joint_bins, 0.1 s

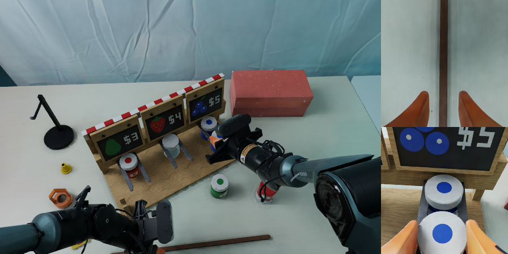R joints 12 110 -42 -23 -34 12, 429 -149 101, 77 40 -50, 47 -88 2, 46. L joints -51 95 -39 -45 24 76, 161 18 60, 3 -43 -90, -100 -6 0, 29. Camera -13 -46 746, 59 -3 -80, -5 -100 0

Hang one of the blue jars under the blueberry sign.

128 129 126 129 128 128 0 128 128 128 128 128 128 76
